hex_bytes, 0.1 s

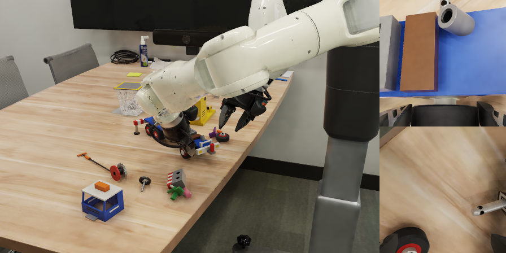R 121 452 1104, -42 90 11, -81 -33 -48, 61. L -17 500 1032, 28 85 44, 57 22 -79, 46. Camera 529, 0 38 93, 100 1 0

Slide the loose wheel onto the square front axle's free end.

7D77BA81D8237AF6CD4F78008008008008008009FF
